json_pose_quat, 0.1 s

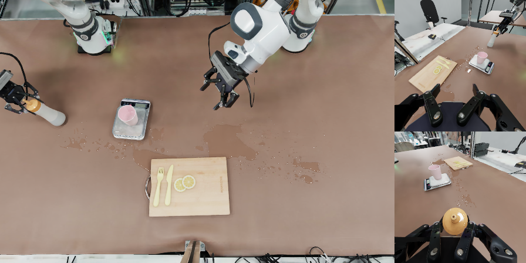R 436 -664 131, 31 62 -72, 88 -47 -2, 52. L 465 60 257, 37 -63 -68, -86 -51 0, 85. Camera 864 34 1036, -33 -2 -94, 0 100 -2
{"right": {"position": [0.436, -0.664, 0.131], "rotation": [0.202, -0.796, -0.475, -0.317], "gripper": 0.052}, "left": {"position": [0.465, 0.060, 0.257], "rotation": [0.196, 0.797, -0.454, 0.346], "gripper": 0.085}}

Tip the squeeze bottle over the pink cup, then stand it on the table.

{"right": {"position": [0.451, -0.675, 0.127], "rotation": [0.194, -0.797, -0.469, -0.327], "gripper": 0.012}}
